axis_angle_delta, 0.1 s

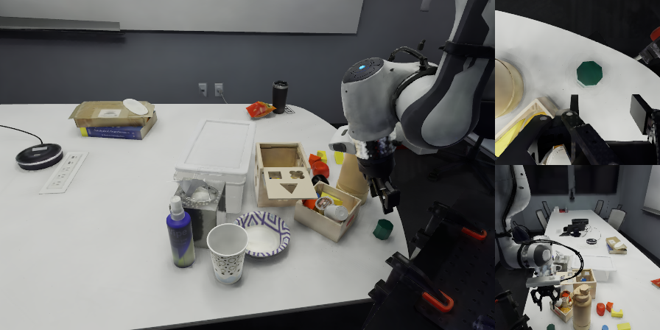R 315 -101 131, -23 -32 -92, -80 60 0, 55. Camera 166 518 592, 58 -59 -56, -70 -71 3

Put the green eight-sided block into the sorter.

position: -1.0 -1.8 -5.2; rotation: -0.04 0.19 0.98 5.2; gripper: 5.6
